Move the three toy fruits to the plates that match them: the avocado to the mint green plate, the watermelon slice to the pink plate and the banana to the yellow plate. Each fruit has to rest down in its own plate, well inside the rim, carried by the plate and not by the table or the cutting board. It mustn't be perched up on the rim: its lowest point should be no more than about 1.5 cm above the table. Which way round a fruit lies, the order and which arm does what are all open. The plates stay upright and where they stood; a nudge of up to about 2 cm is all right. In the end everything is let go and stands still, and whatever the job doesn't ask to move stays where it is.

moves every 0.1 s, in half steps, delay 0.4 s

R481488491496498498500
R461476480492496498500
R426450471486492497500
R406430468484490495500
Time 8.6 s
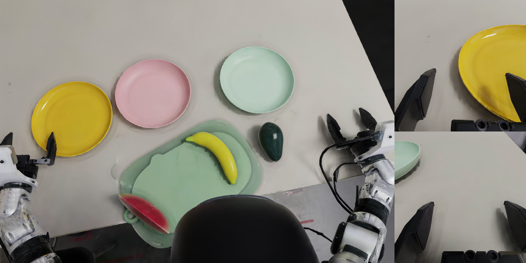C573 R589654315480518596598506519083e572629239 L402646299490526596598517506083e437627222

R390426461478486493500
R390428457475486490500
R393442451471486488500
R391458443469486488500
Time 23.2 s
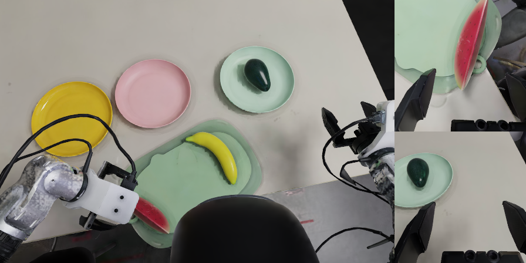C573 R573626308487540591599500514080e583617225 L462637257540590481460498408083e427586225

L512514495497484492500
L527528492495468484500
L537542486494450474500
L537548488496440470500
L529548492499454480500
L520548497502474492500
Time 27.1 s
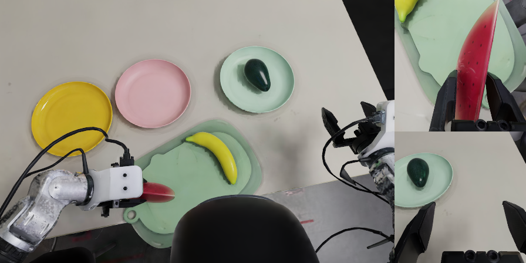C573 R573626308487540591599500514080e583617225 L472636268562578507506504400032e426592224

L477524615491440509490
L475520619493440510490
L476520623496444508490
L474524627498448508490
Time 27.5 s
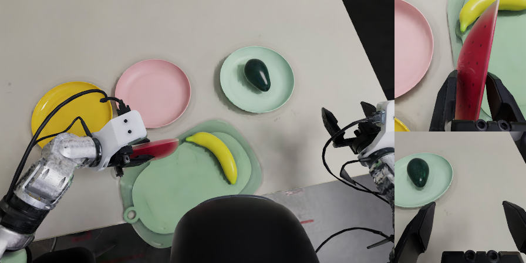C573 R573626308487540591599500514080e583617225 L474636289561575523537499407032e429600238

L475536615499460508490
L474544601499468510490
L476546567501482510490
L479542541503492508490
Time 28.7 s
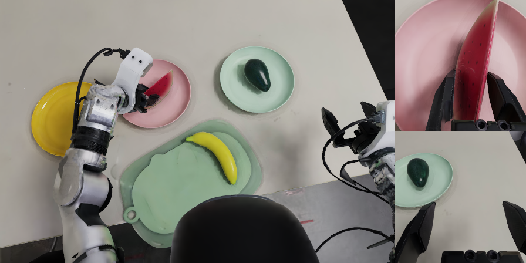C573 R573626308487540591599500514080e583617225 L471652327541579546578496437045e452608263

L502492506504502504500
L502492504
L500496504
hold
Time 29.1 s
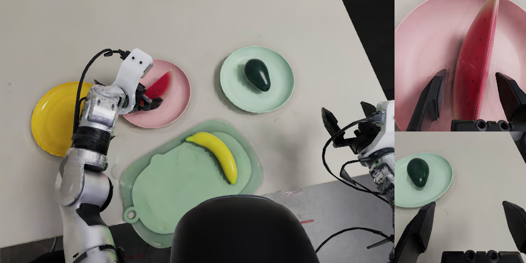C573 R573626308487540591599500514080e583617225 L470653327541579546578496437059e452608263

hold
hold
hold
L496476494
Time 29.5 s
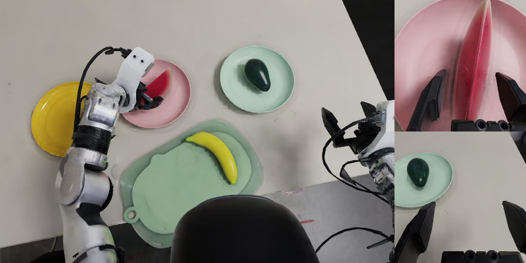C573 R573626308487540591599500514080e583617225 L471652327540579546577498436059e452608263

L491450487
L510420465500514498505
L532406444498528496505
L562424432498552496512
L581454427496568496510
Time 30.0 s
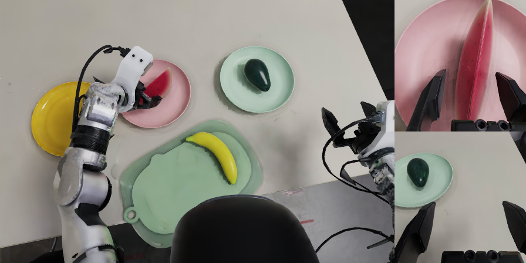C573 R573626308487540591599500514080e583617225 L469650327539579547577500436059e451607263

L583484427496578498513
L577496431500580498509
L572510434502580500506
L572520436502580498500
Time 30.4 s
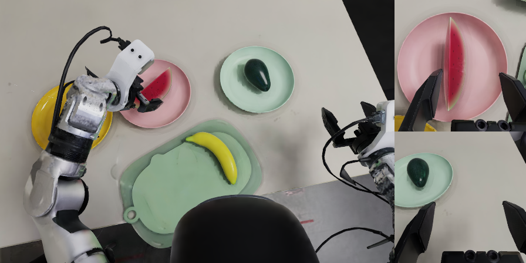C573 R573626308487540591599500514080e583617225 L475636318548579538563500422070e444602260

L570534438500576498500
L562542444500568498500
L547542457500548500500
L534538466500532500500
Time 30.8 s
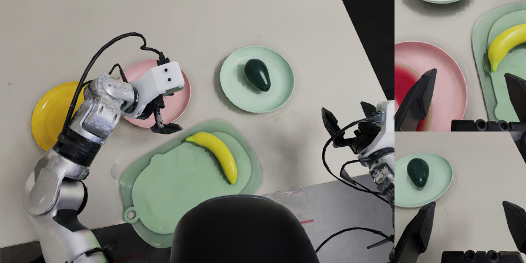C573 R573626308487540591599500514080e583617225 L489636306561579510518498402081e445601261

L517522481500516500500
L506508492500506498500
hold
hold
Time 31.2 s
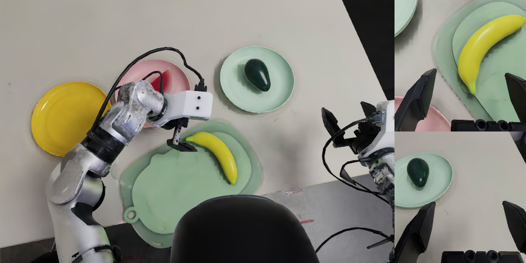C573 R573626308487540591599500514080e583617225 L500643296560579486480498402082e450605263

hold
hold
hold
hold
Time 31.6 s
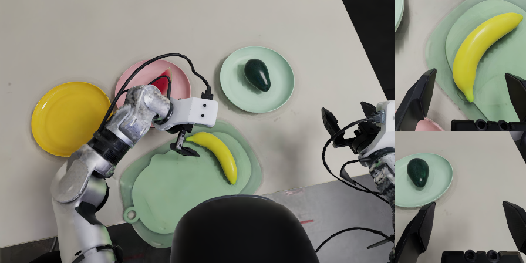C573 R573626308487540591599500514080e583617225 L501644295559579483475499403082e451606263

hold
hold
hold
L520516493
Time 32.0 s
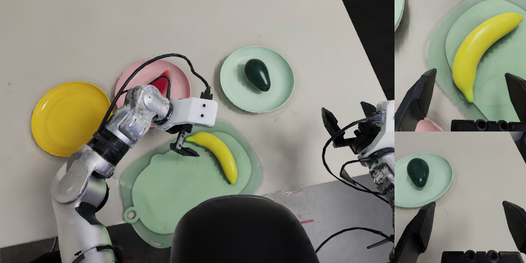C573 R573626308487540591599500514080e583617225 L501645295560579483475499403082e451607263

L541530489
L545540487
L535542490
L520536495
L510530499
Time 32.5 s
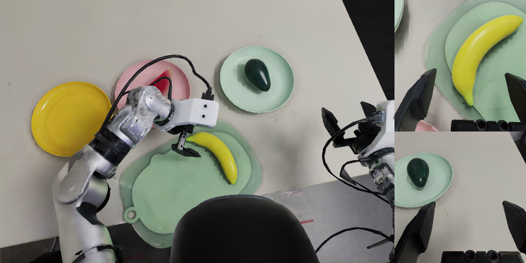C573 R573626308487540591599500514080e583617225 L503646294561578483475498403082e452608263

L502518500500498502460
L502508498500500502460
L500504498500500502460
L500504498500500502460
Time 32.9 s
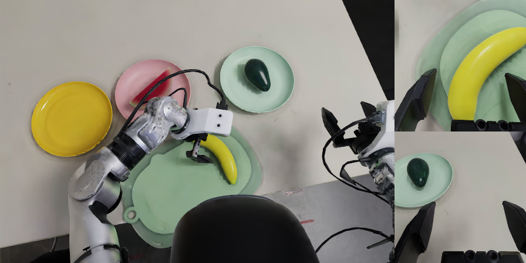C573 R573626308487540591599500514080e583617225 L510652292561578483475498403082e456611263

L500504498502500502463
L500502498502502502466
L500502498500502502467
L498502500500500500467
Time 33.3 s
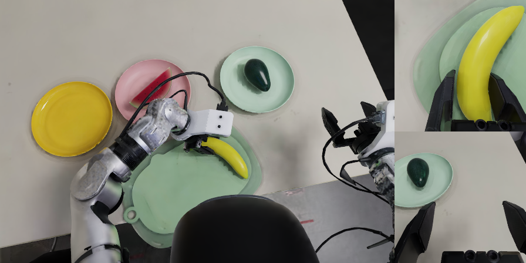C573 R573626308487540591599500514080e583617225 L510653292561578483476498403036e456612263

L498480502
L500458500
L502438500
L504428500
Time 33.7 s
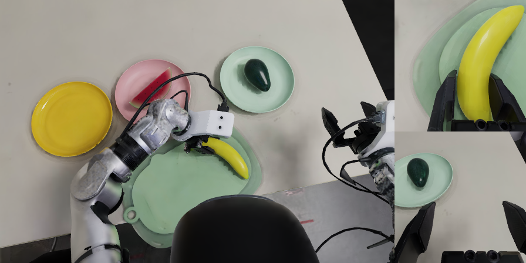C573 R573626308487540591599500514080e583617225 L510653292560578483475498403034e456612263

L504450498
L504474498
L504488498
L502490500
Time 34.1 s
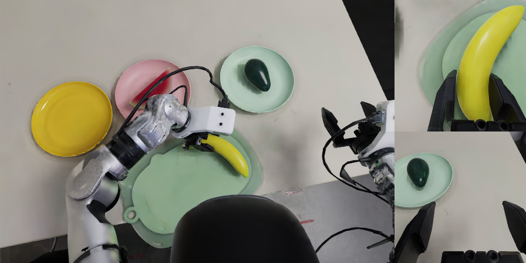C573 R573626308487540591599500514080e583617225 L509647293559579484476499403034e455609264

L504490500
L504490502
L502492502
L502496500
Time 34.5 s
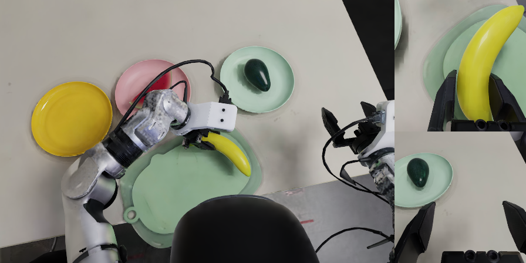C573 R573626308487540591599500514080e583617225 L509644292559579484476498403034e455607265

hold
hold
hold
hold
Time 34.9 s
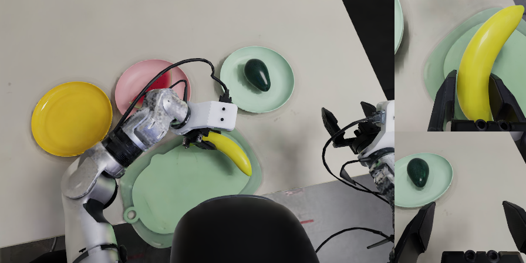C573 R573626308487540591599500514080e583617225 L510643292560578484476498403034e454607265

L482474503500492500490
L466448506500482502490
L433430512500466500490
L415428511498454500490
L397448514498446498490
L393470513498442498490
L391490515500438498490
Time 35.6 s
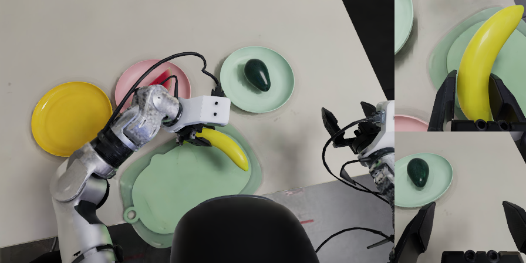C573 R573626308487540591599500514080e583617225 L506639294560579487481499402034e452605264

L391496519500434498490
L391498519502432498490
L388498523502432498490
L388498523502430498490
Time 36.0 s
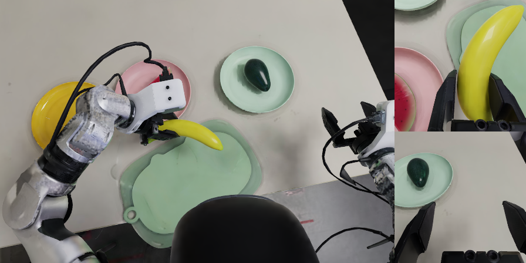C573 R573626308487540591599500514080e583617225 L485629296560579509518498402034e438600255

L384498523502430498490
L378498522502428500490
L376498522502428500490
L372502520502430500490
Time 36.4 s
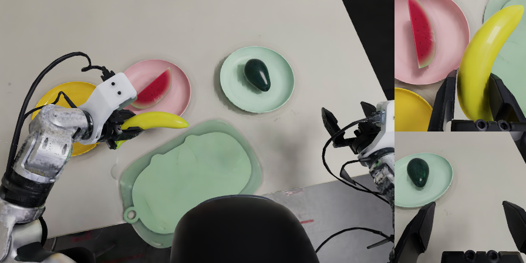C573 R573626308487540591599500514080e583617225 L466630299552579533556498417034e431599245

L367506518500430502490
L367526516500434502490
L369548514498436502490
L391580509498446504490
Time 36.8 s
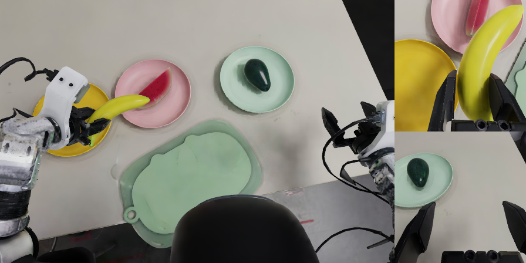C573 R573626308487540591599500514080e583617225 L446630303534579552585498447034e429600240

L416600505498456506490
L448592499498474506490
L464572498498488508490
L476550496498496508490
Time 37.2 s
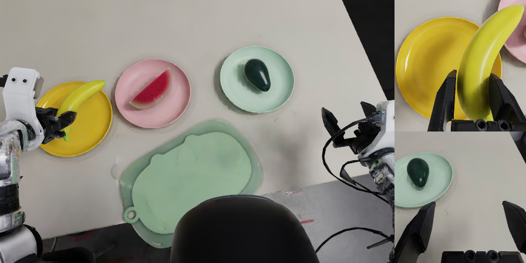C573 R573626308487540591599500514080e583617225 L426635307514578561598496483034e430603240

L482544493498498506490
L487528491498500506528
L491516491496500506528
L492510494496500506523
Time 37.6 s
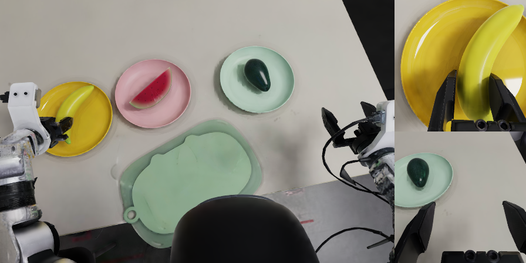C573 R573626308487540591599500514080e583617225 L418649308504578562600496498034e432610241

L493510492496500506505
L493510492496500504500
L493510492496500504500
L494508494
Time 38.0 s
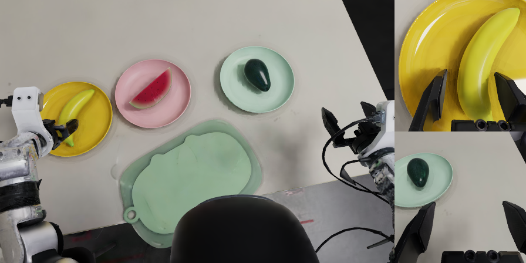C573 R573626308487540591599500514080e583617225 L417653308504578563600497498058e433611241

L496504496
L498502498
hold
hold
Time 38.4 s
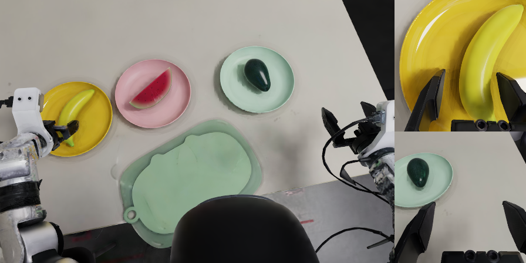C573 R573626308487540591599500514080e583617225 L417654308503579562600498499061e433611241

hold
L499482492
L499464484
L498434466510500499506
L499412454522502497506
L499400446540504497514
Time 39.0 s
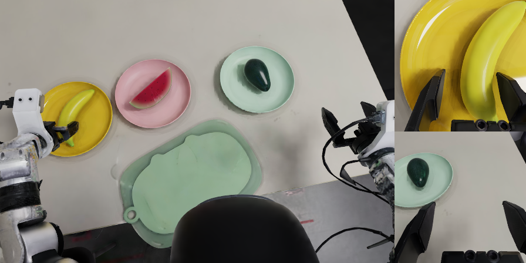C573 R573626308487540591599500514080e583617225 L416654307502579561600499498061e432611240

L501392452554504495511
L495390458560504496511
L490392461558504498507
L488414467544502501500
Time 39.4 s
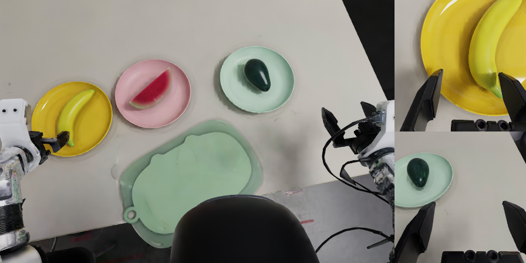C573 R573626308487540591599500514080e583617225 L414648299500579562600501499066e429609232

L490434469532502500500
L493458484518500501500
L495478492508500501500
L498490498
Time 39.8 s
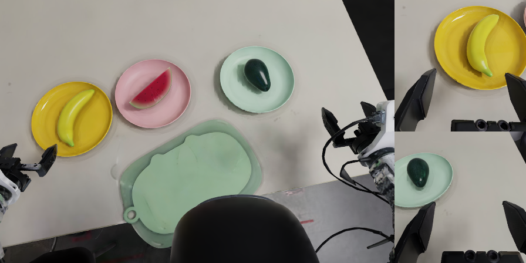C573 R573626308487540591599500514080e583617225 L413633288503557582600499497082e429611212

L498496498
L496496498
L496496496
L498498498
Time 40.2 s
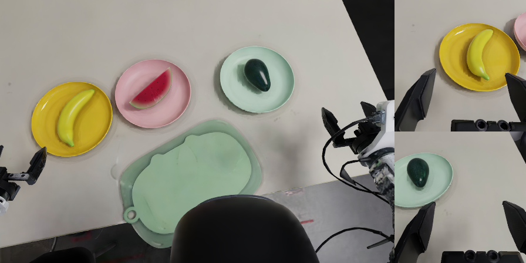C573 R573626308487540591599500514080e583617225 L412627285503549587600500496082e430612208

L500498500
hold
hold
hold
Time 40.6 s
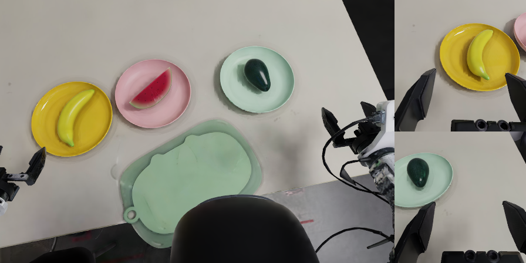C573 R573626308487540591599500514080e583617225 L412627285503549587600500496082e430612208

hold
hold
hold
hold
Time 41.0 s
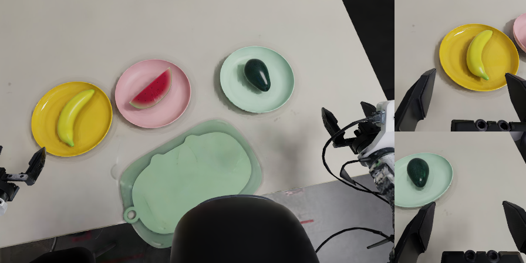C573 R573626308487540591599500514080e583617225 L412627285504549587600499496082e430612208

hold
hold
hold
hold
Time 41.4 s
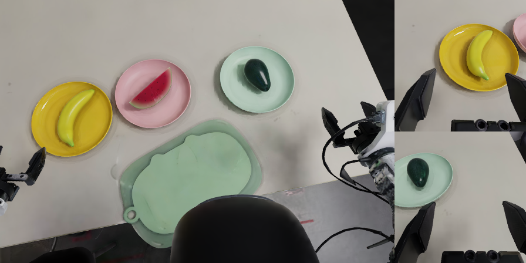C573 R573626308487540591599500514080e583617225 L412627285504549587600499496082e430612208

hold
hold
hold
hold
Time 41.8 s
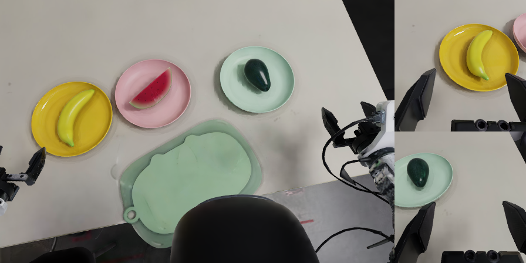C573 R573626308487540591599500514080e583617225 L412626285504549587600499496082e430612208

done
